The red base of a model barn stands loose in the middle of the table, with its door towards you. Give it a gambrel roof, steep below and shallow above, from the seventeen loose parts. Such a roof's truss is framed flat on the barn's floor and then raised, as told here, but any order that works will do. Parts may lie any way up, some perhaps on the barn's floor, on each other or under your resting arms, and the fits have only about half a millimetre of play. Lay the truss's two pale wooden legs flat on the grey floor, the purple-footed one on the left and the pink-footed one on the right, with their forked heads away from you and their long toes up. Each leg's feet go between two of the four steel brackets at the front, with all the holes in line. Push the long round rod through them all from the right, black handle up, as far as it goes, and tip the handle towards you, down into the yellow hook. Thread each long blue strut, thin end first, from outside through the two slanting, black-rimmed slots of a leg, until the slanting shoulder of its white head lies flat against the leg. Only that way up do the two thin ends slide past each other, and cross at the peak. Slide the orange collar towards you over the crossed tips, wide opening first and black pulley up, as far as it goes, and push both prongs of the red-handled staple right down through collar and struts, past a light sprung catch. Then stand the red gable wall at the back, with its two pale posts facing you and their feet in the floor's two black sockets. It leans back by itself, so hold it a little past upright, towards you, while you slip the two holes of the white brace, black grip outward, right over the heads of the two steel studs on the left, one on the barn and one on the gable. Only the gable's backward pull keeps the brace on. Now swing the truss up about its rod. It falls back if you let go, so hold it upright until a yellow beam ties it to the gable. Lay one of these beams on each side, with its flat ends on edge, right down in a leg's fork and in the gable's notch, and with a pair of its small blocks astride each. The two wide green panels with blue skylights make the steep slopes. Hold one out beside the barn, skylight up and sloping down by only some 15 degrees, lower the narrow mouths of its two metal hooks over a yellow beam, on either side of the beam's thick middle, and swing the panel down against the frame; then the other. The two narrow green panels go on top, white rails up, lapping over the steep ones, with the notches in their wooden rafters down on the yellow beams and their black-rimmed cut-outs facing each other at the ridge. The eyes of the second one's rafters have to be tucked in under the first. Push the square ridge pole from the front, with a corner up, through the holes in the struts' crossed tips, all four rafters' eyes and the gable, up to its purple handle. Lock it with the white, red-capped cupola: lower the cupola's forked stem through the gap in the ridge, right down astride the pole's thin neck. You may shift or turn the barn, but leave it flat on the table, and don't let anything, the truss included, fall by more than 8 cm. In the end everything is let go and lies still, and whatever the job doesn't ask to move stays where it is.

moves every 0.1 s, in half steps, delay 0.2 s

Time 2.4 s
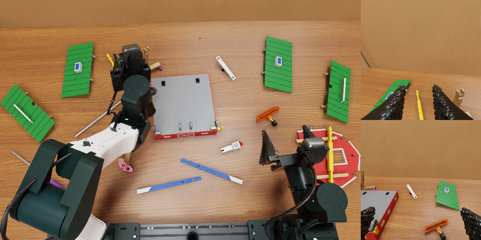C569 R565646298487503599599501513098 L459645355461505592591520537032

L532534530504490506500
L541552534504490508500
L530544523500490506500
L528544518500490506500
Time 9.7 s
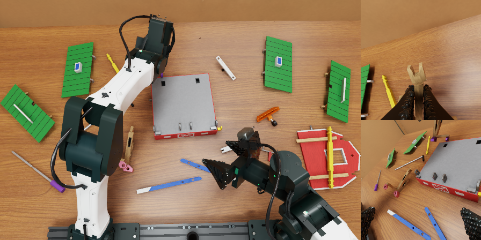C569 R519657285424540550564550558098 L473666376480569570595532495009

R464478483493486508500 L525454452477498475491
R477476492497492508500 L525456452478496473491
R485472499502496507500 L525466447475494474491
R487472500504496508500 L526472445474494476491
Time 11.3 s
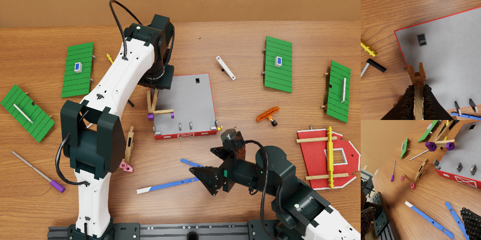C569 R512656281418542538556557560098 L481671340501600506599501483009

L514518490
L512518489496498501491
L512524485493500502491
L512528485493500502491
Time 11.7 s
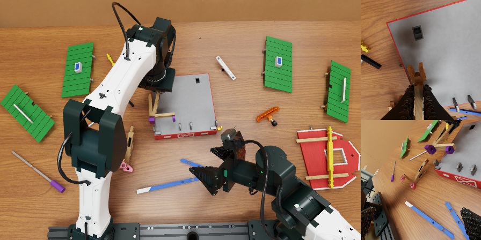C569 R512656281418542538556557560098 L482673338501600503599499483009

L510530482493500502491
L510526484493500502491
L510520489
L510516491
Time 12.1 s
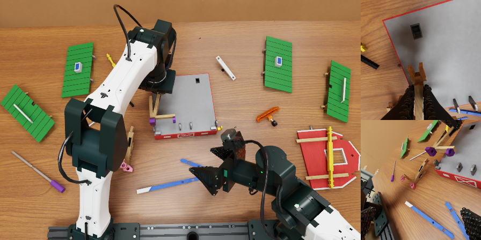C569 R512656281418542538556557560098 L482675337501600501599499483009

L510514491
L510510491
L510510491
L507510492
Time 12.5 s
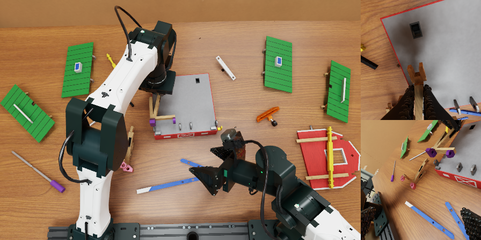C569 R512656281418542538556557560098 L482675337501600500599499483009

L505510493
L499508496
L499504497
hold
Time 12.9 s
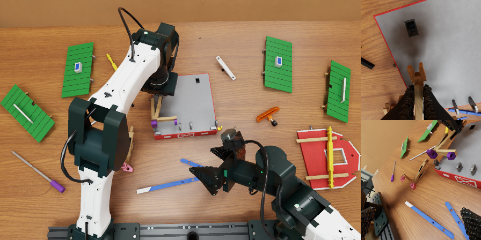C569 R512656281418542538556557560098 L483677336500600499599500483009

hold
hold
L501500503502500501491
L502502501504500501491
L504504501
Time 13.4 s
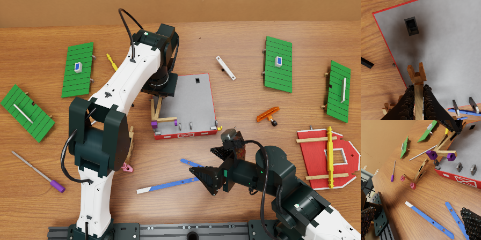C569 R512656281418542538556557560098 L483677336500600499599500483009

L504504501504500501491
L502498505
L499496502
L497492501
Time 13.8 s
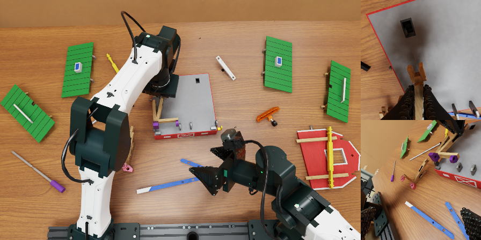C569 R512656281418542538556557560098 L484679336501600500599499483009

L497492501
L499490502
L499490504
L499490504
L499490504
L499490504
L499490504
L499490504
L499490502
L499492502
L499492502
L499492502
L499492502
L499492502
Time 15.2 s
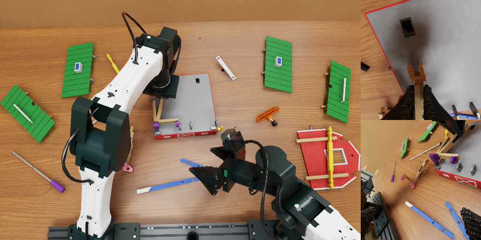C569 R512656281418542538556557560098 L484679336500600500599500484009

L501494503
hold
hold
hold
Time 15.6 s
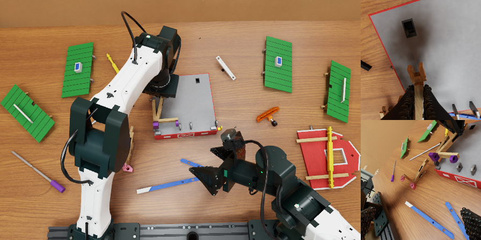C569 R512656281418542538556557560098 L484678336500600501599500484010

L500504500
L500510500
L503512499
L502512494
L503512492
L503514492
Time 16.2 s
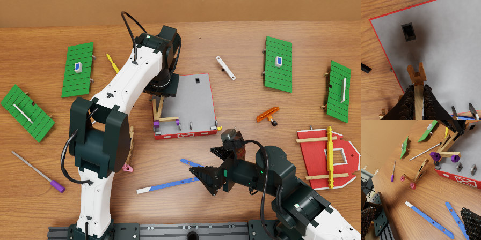C569 R512656281418542538556557560098 L484678337500600502599500484010

L498518493
L494524492
L493528491495498502491
L494528492495498502491
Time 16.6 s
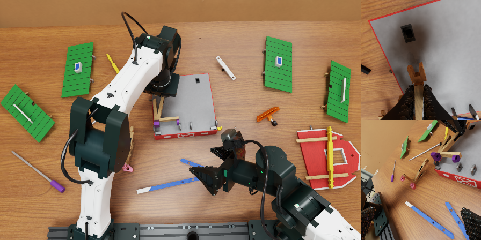C569 R512656281418542538556557560098 L485679337501600503599500483010

L494528494
L494530494
L494534492493498502491
L494532492493498502491
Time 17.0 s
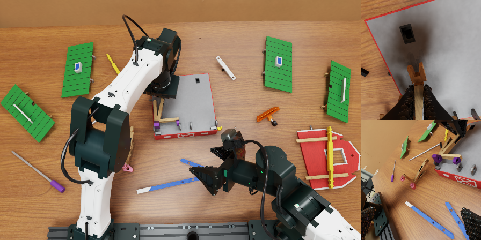C569 R512656281418542538556557560098 L484681337500600503599500483010

L494530492493498502491
L494528492493498502491
L494528492493498502491
L495528490493498502491
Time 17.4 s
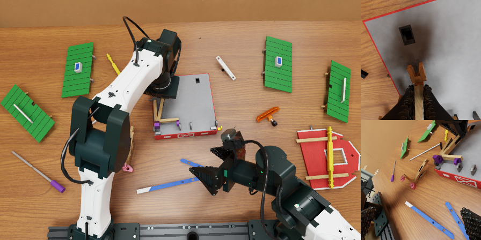C569 R512656281418542538556557560098 L484682338500600504599500483010

L495526490493498502491
L495522490493498502491
L498520493
L498518495
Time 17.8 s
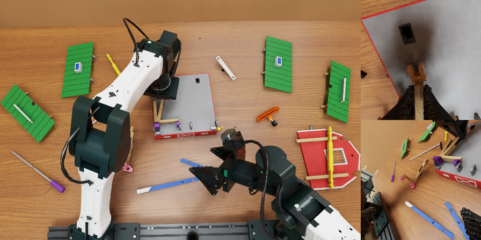C569 R512656281418542538556557560098 L484683337500600503599500484010

L498516495
L499514496
L499508497
L498504499
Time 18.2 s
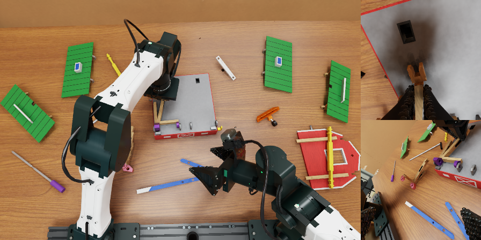C569 R512656281418541538556557560098 L484684337500600501599500484010

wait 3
L500494500
L500488500500498500491
L504490501503500499491
L506490500
L506492500
L503492499
L503492497
L503492497
L503490499
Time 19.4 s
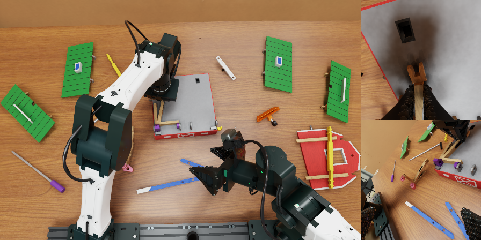C569 R512656281418541538556557560098 L484685336500600500599500485010

L502490501
L502490501
L502490501
L502490501
L502490501
L502490501
L502490501
L502490501
L502492501
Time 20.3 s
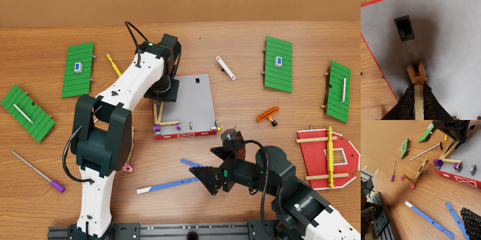C569 R512656281418541538556557560098 L484685336500600501599500484010

L502492501
L502492501
L502492501
L502494501
L501496503
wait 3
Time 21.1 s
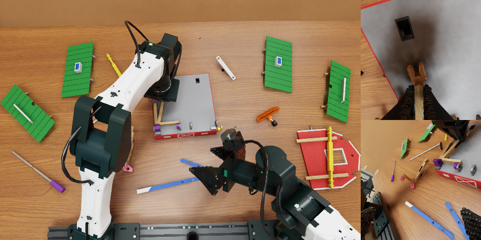C569 R512656281417541538556557560098 L484684336500600501599500484010

L501500503500500500514
L501500503500500500514
L501500503502500501511
hold
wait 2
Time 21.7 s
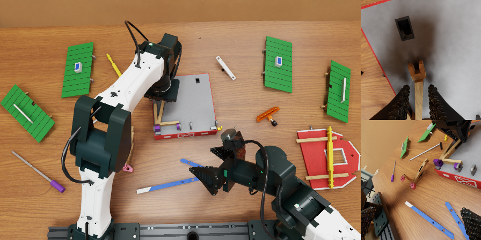C569 R512656281417541538556557560098 L485684336500600501599500485022

L499478502
L499454502
L481436500503502499500
L463428496503502499500
L447450477498504499500
L432478470496504501500
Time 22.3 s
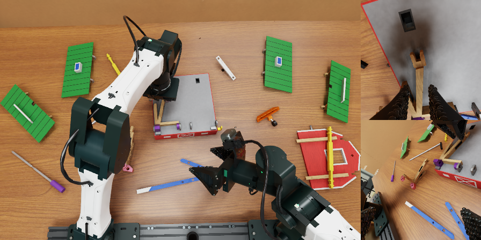C569 R512656281417541538556557560098 L483677333499600498599501485022

L423504454490504503500
L442518460489506502500
L449522457489506502500
L450524449487504502500
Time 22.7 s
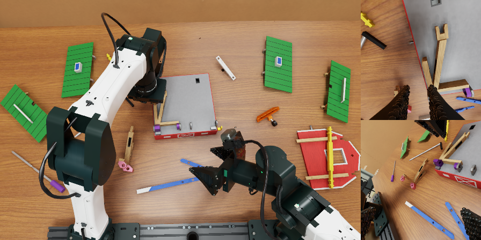C569 R512656281417541538556557560098 L473673327498600495599501485022

L442524435484504503500
L454518456489504502500
L460520456487504502516
L463524453487502502516
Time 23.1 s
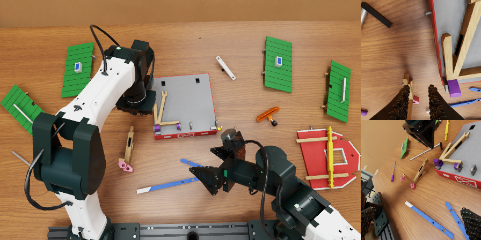C569 R512656281417541538556557560098 L466676318496599488599502485022

L461526448485502501507
L465522456489502500500
L473518467492502499500
L478516471492502499500
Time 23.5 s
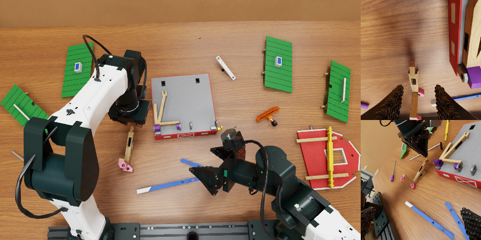C569 R512656281417541538556557560098 L461678310496598481599502485038

L481518476492502499500
L485518478492502499500
L486518480494502500500
L486516480494502500500
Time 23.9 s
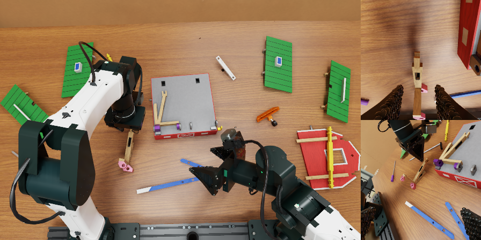C569 R512656281417541538556557560098 L459680306495597478599502486038

L486514480494500498500
L485514482494500498500
L488512487
L490512492
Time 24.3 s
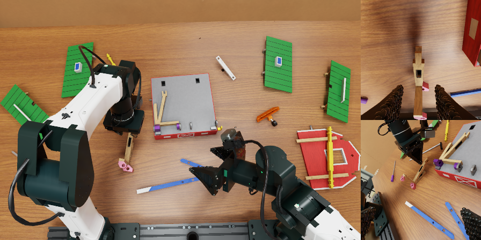C569 R512656281417541538556557560098 L458681304495597476599502486038

L494510494
L494510494
L494510494
L494510494
L495508496
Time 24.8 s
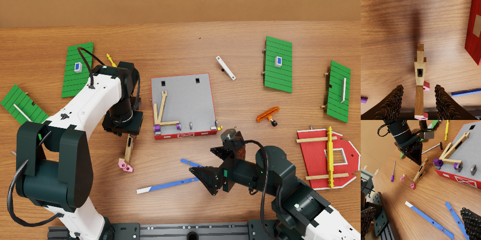C569 R512656281417541538556557560098 L457681303495597475599501486038

L497504497
hold
hold
hold
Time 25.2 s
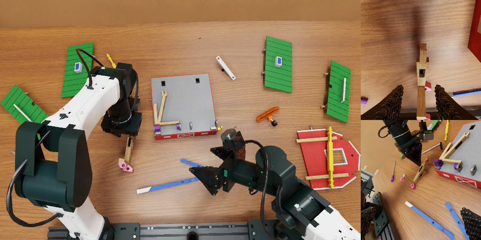C569 R512656281417541538556557560098 L457682303496597475599501485038

hold
L501518498
L499532497499502502500
L498530495
L499530491495502502500
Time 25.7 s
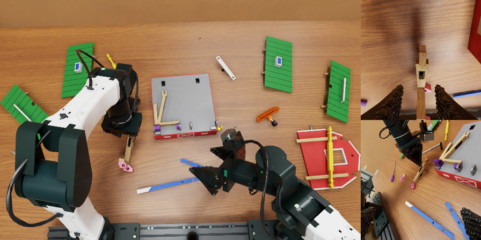C569 R512656281417541538556557560098 L457684303496597476599500485038

L501532492495502502500
L501534490495502502500
L501530490493502502500
L500530489492502504500
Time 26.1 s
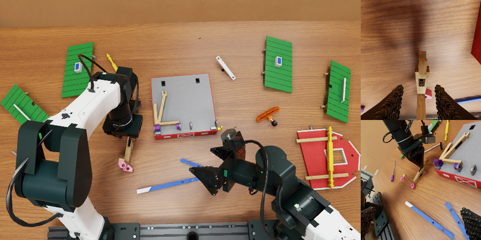C569 R512656281417541538556557560098 L457686303497597478599500485038

L501532490492502504500
L500534489493502502500
L500534489493502502500
L500528489492502504500
